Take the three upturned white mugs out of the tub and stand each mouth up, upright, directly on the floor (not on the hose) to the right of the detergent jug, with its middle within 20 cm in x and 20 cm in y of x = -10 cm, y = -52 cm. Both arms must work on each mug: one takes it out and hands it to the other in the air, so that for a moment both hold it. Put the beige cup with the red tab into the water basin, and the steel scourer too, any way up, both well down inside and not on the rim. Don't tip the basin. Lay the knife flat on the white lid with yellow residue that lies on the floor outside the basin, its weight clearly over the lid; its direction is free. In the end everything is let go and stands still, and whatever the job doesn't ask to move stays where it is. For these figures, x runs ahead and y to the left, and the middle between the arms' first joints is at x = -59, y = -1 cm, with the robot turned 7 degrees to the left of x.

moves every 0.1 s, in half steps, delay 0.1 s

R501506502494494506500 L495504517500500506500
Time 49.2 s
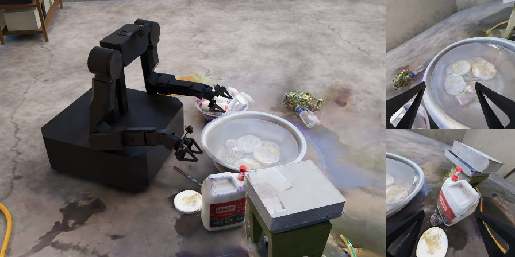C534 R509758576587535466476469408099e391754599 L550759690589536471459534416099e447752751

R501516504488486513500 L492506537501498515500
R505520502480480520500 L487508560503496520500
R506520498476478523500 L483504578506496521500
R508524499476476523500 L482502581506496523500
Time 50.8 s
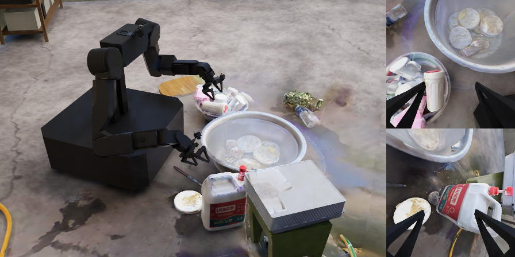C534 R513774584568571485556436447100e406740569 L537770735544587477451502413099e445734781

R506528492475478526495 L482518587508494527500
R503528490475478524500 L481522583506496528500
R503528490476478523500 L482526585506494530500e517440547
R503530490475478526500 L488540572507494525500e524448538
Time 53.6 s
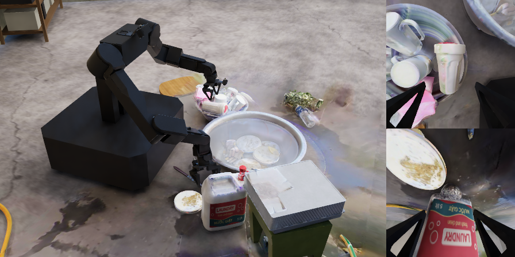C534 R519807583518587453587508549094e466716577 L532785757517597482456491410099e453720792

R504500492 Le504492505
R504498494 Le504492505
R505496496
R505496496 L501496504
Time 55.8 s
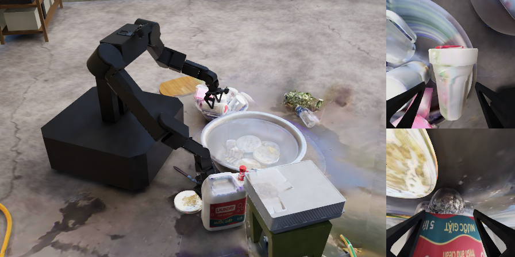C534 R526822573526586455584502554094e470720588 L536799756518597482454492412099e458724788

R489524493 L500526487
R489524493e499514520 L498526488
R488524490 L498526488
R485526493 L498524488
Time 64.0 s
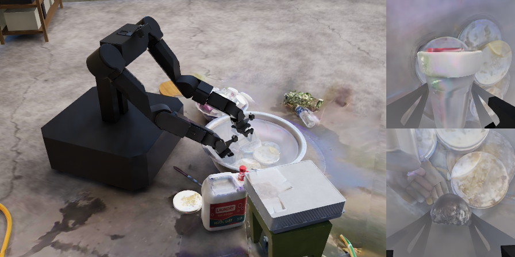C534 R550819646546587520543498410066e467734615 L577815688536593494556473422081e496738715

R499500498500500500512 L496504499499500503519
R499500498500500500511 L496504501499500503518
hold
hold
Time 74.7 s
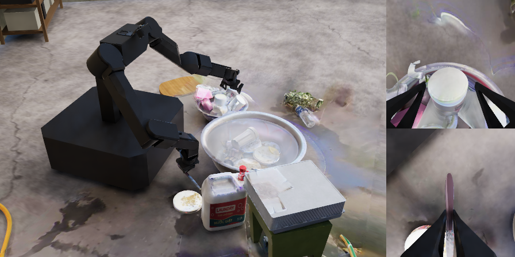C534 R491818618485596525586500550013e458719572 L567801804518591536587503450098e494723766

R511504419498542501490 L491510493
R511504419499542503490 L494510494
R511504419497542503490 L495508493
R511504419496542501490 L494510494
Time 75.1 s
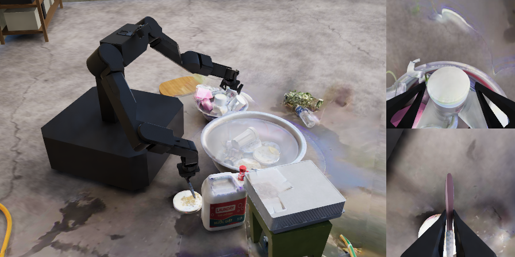C534 R494817605492596529597500525013e452719566 L566801804517592536587503451098e495722765

R508506421499542503490 L497508492
R506506417499542503490 L496506495
R506514423497538503490 L496504499
R504520435499532503490 L496502501
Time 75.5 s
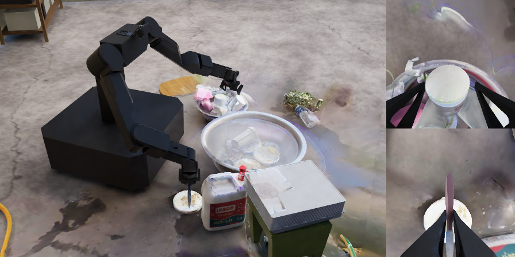C534 R497817592500596530600500500013e447719562 L566802803516592535587503451098e495723765

R500524451499526503490
R494530472499516503490
R494532489499506503490
R492534496
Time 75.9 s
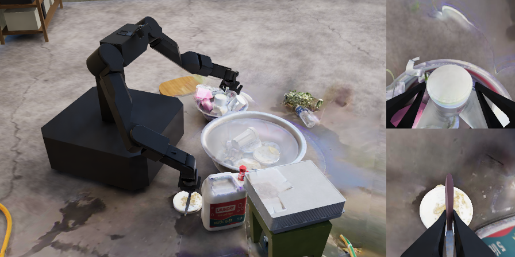C534 R498819583504596529599500485013e446719562 L565803803516592535587504451098e495723765

R496530506
R495526504
R494524500
R493524498
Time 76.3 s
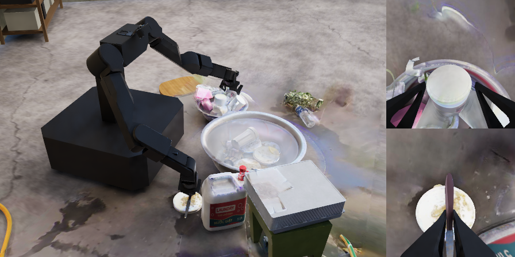C534 R499823583504596529599500485013e448721565 L565802803516592535587503451098e495723765

R494526502
R494522502
R494514502
R494510500
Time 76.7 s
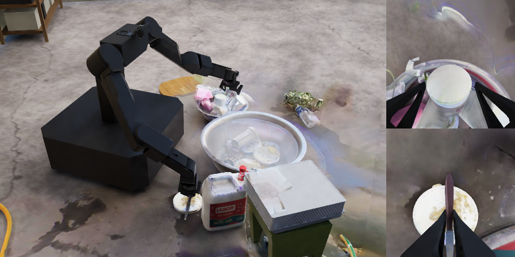C534 R498826583504596529599501485013e450721567 L565802803516592535587503451098e495723765

R496510501
R496508501
R496508501
R497506503
R497506503
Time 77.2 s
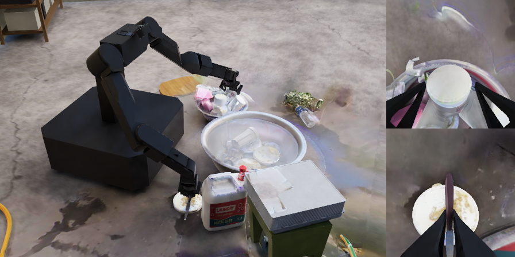C534 R498826583503596529599501485013e450722567 L565802803516592535587503451098e495723765

R496504501
hold
hold
hold
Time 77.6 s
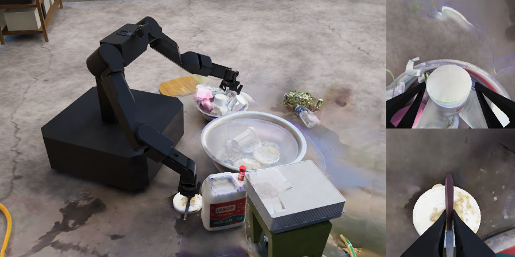C534 R498827583503596529599501485013e450722568 L565802803516592535587503451098e495723765

R500500500500502500530 L500500500500500500460
R500500500500502500530 L500500500500500500460
R501500502502500499525 L500500500500500500460
R501500502502500499507 L502500499500500500460
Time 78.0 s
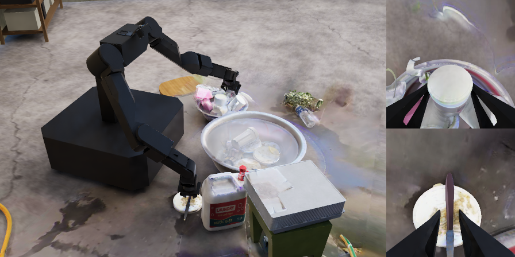C534 R498827583503596528599501485038e450722568 L565802803516592536587504451076e495723765

L502500499500500500460
L502500499500500500460
hold
R499472498 L503484503
R500444500 L505468509
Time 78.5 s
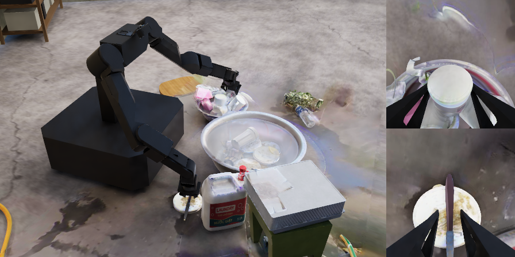C534 R497827583502596528599502485042e450722567 L565802803516592535587504451076e494723765

R512414515516508498500 L511438513
R517404524525518499500 L516416520
R525418527528522501500 L518400515506504492490
R521432529530522502500 L512394510506504492490
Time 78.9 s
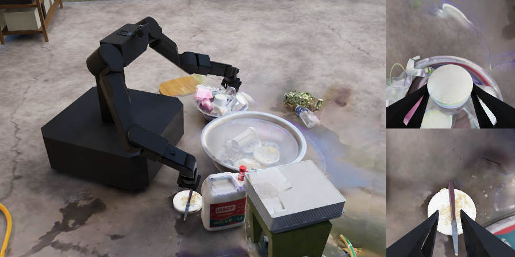C534 R498813586502593538597508476042e444719561 L565794801514594530588502453075e491724768

R513448525527522505500 L505412485502510489490
R511452517527524505500 L505430462497512486490
R508452516528526507500 L499446445492512488490
R506454511526526508500 L498452441491512486490
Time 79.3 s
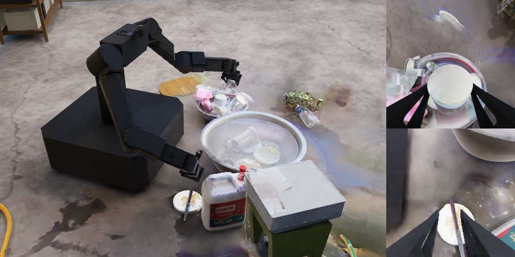C534 R501801595506582557592518464042e441720559 L564782795519595526586497449075e483726773

R505456509526526508500 L497454437490512484490
R506456511527526510500 L493460432487512488490
R504458511527526510500 L493464428487512488490
R504458511526526508500 L493466426486512486490
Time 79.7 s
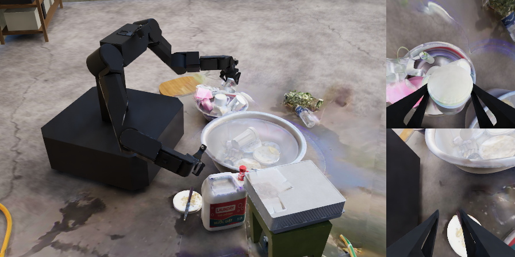C534 R504791600512569572582533454042e436722559 L563774784527595517582487444075e477728775

R500458513526524508500e471494483 L490468425485512486490
R500452519525522506500e471492483 L489466428485510488490
R501450525524518506500 L493464426485510488490
R499448532527518505500 L492466424485510488490
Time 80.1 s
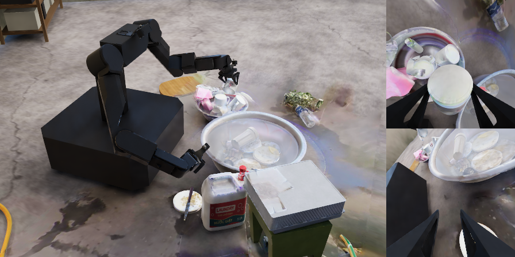C534 R507782603524554580569548446042e431722557 L561769770534594505577475441075e473732774

R499450532527518505500 L490468425485510488490
R499448532527518505500 L490468425485512488490e489506500
R500444530527518505500 L491466427485510488490e492502503
R501440532527520505500 L490464436492510488490
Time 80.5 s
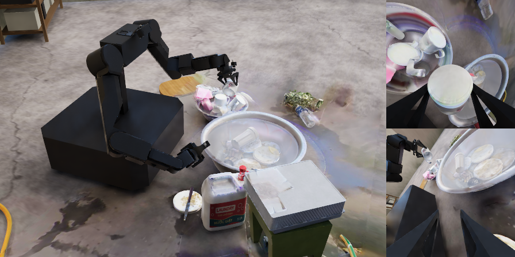C534 R508774609535539585557563447042e426724556 L559764755540591490571462441075e471734772

R504438530529520504500 L492464431487512488490
R501436532530520502500 L489470423485512488490
R504440530529520503500 L489472421486512490490
R501438532529520504500 L489468423486512490490e502508489
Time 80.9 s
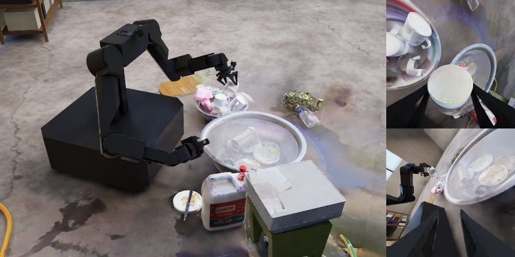C534 R511764614548524584544577453042e419726557 L558758742546587480564452440075e470737769

R504436530529520504500 L493464426485510488490e507504489
R501432533529520503500 L496462429489510487490
R503434531529520503500e465520515 L496464423485512488490
R500432536530520502500e467524520 L496462418483512489490
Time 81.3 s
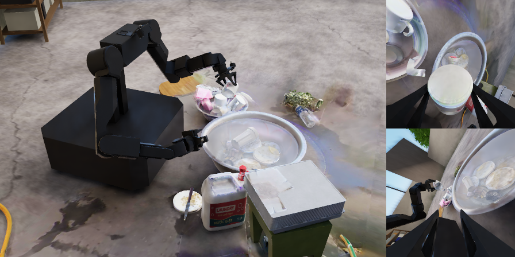C534 R513755619561512578531587463042e414729558 L556753730549582469558443442075e470739766

R505430537530522502500 L498456418483512487490
R502426548532518501500 L499454420485510486490
R505424545532518501500 L496458418485510486490
R505428543532520501500 L496456418485512486490
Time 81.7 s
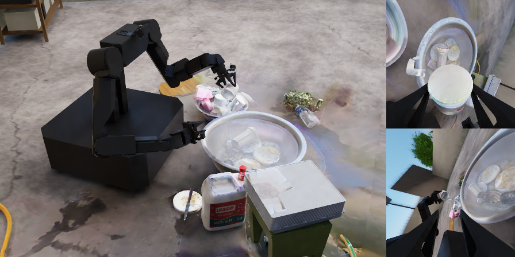C534 R515746623574501567520595476042e409733562 L554748716551575458551434445075e471743759

R507426542532520501500 L495456421483512487490
R507426544532520501500 L496456423485512486490
R517428547530518500500e508544559 L493456422485510486490
R524430549530516500500e520548567 L491456421483510487490
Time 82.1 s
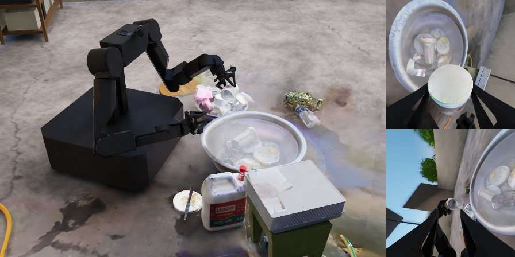C534 R518737629585493552512599492042e409739569 L553742702552567447543426449075e472746750

R531446540520510497500 L490454419483512487490
R532462531507500495500 L491456421485512486490
R524480513 L489456423484512485490
R514480503 L488456424483512487490
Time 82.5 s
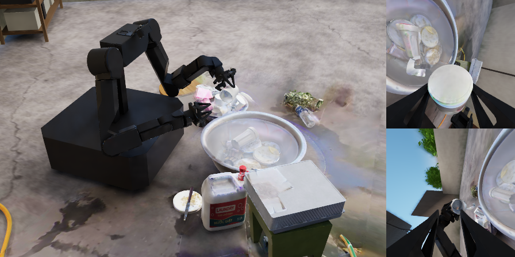C534 R523729636588488546512599503042e413745578 L551737688553557437535418455075e472750740

R503496503e500506513 L486458424483510487490
Re498508513 L488456424483510487490
R502494499 L482456421481512488490
L483456423483512487490
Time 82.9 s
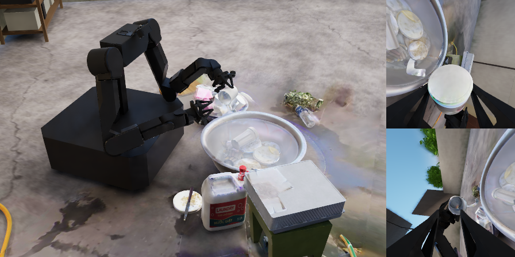C534 R525728637588487547513599503042e415746579 L548732676552547429528412462075e470752731

L484456427485510486490
L485458429485510488490
L489466451488508491490
L492472460491506493490
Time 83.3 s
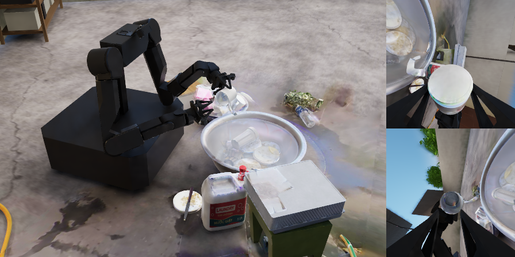C534 R525728637588487547513599503042e414746579 L545727662549536421519407470075e468754720

L495474463491504493490
L491474457491506493490
L492478460492506494490e507498489
Re495506510 L498484477496504495490e513496506
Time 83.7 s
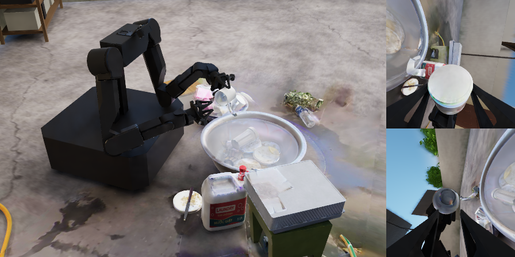C534 R525728637588488546513599503042e414746580 L543722654548528417514404476075e467754715

Re496506512 L502490487501502496490
R501496502 L503490490501502496490
R501496504 L501488485498502494490
R501498504 L500486483498502494490
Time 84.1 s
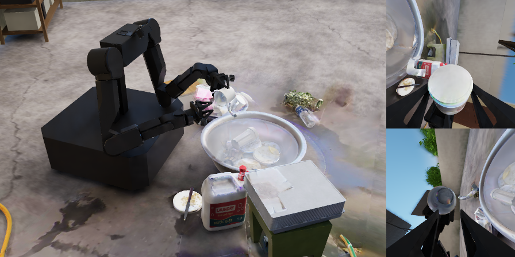C534 R524728636588488546512599502042e413747580 L542721651547525415512403478075e467754714

R501496502 L499490479497504499490e513496506
R501498502 L498490475497504499490e515496507
L502494487
L508498499
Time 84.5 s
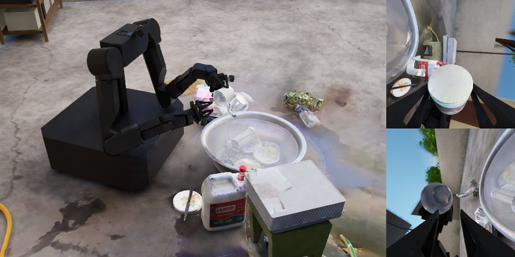C534 R525728636588488546512599502042e414747581 L541719648546522414510402481075e467754714

L507498502
L507498502
L507498502
L507498502
L506500500
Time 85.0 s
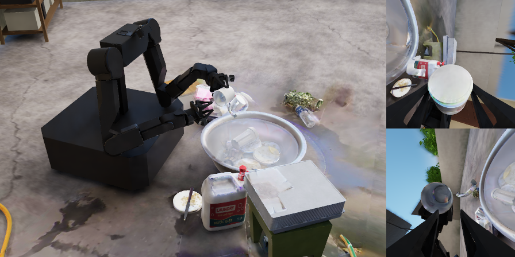C534 R525728636588488546512599503042e414747581 L542719648546522414510402480075e468754714

hold
hold
hold
hold
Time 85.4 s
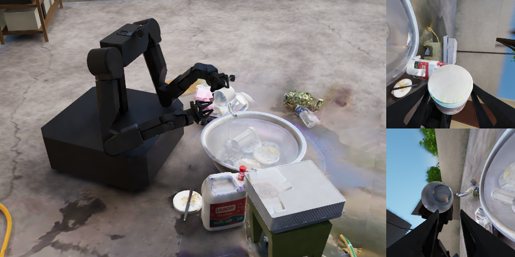C534 R525728636588488546512599503042e414747581 L542719648546522414510403480075e469753715

R516500498500492500500
R533502497499482503500
R550502497499488504500
R549502501
R534506513e530508525
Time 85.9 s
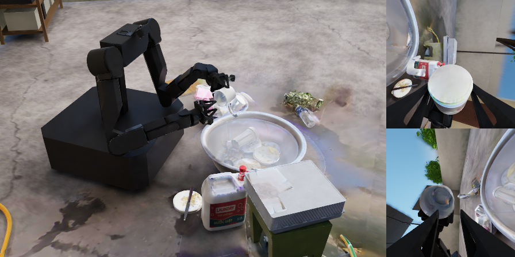C534 R530727637584488553513599502042e420745580 L542719648546522414510403480075e469753715

R527508516501496504500e524508525
R519504506
R520504497
R519502500
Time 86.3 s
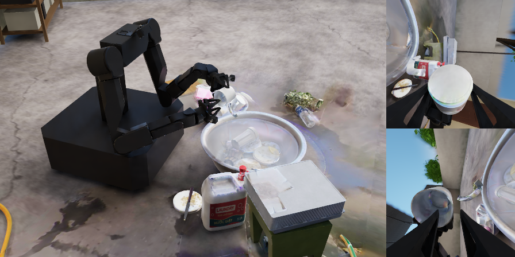C534 R534727640583489555511599504042e424746583 L542719648546522414510403480075e469753715

R518502504
R517500507
R517504507
R515504505
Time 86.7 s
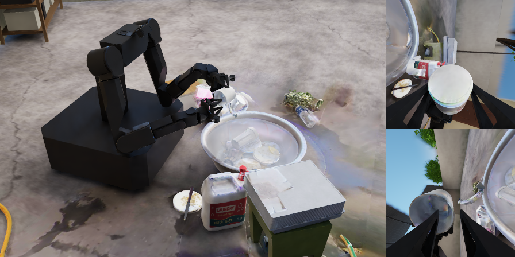C534 R536727641583488555511599504042e426746584 L542719648546522414510403480075e469753715

R510504503e506504511
R505506502e503504508
R504504499
R503508497
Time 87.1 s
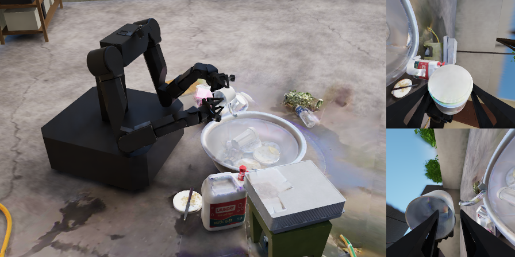C534 R538726642583488555511599504042e428747586 L542719648546522414510403480075e469753715

R503508497
R502508495
R501506497
R499504498
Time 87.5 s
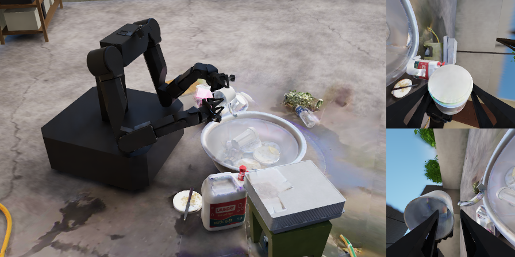C534 R538727642583489555511599504042e428747586 L542719648546522414510403480075e469753715

R499504498
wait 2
R500502500500500500460
R500500500500500500460
R500500500500500500472
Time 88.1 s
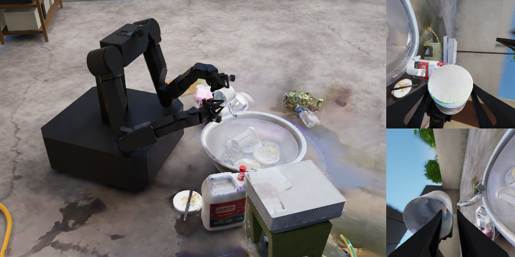C534 R538727642583489555510599503019e428747586 L542719648546522414510403480075e469753715

R500498500499500498492
R498496501499500498495
R498496501500500500495
R498496501500500500495
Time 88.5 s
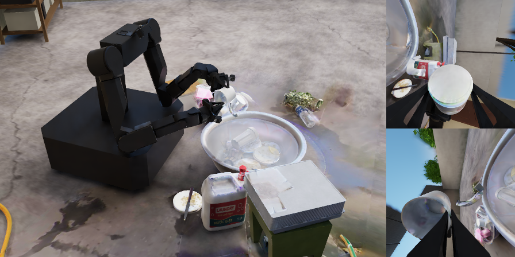C534 R538728642583490555510599503006e428747586 L542718647546522414509403480075e469753715

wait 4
L501502502500500500525
L501502502500500500525
L498502501500500500523
L498502501500500500505
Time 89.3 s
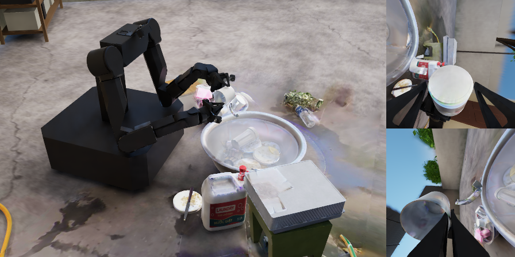C534 R538728641583490554510599503005e428747586 L542718647546522414509403480096e469753715

hold
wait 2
R490506489494496500496 L491496516
R479516476485492501496 L484492531
R467528456475488502496 L472484553
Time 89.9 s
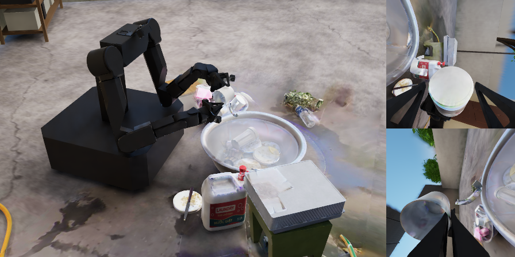C534 R537729640582491556510600501005e427746584 L542718648545523414510403479098e469753716

R461534450472484504496 L467482567
R460532448469484503496 L471490574506498498500
R464528447469486503496 L481498577510496499500
R465526449471484502496 L495512574519494500500
